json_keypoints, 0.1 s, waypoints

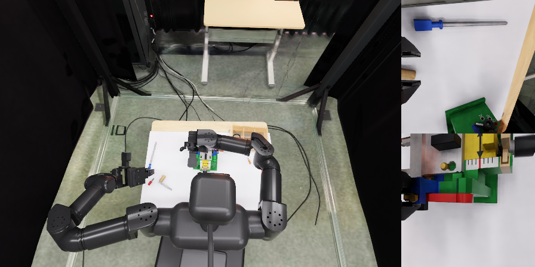R 444 77 128, 26 0 -97, 3 100 0, 9. L 303 330 91, 44 -58 -68, -25 -81 53, 30. Camera -88 36 1337, 46 1 -89, 3 -100 1
{"right": {"points": [413.0, 77.5, 243.5, 443.7, 62.7, 127.5, 444.4, 91.8, 127.7]}, "left": {"points": [249.7, 400.6, 172.1, 296.5, 310.1, 103.9, 309.1, 350.6, 77.2]}}

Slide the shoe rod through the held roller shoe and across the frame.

{"right": {"points": [413.1, 77.7, 243.4, 443.7, 66.8, 127.4, 444.3, 86.8, 127.4]}, "left": {"points": [234.7, 402.4, 160.4, 289.8, 318.7, 89.9, 302.2, 360.3, 67.3]}}
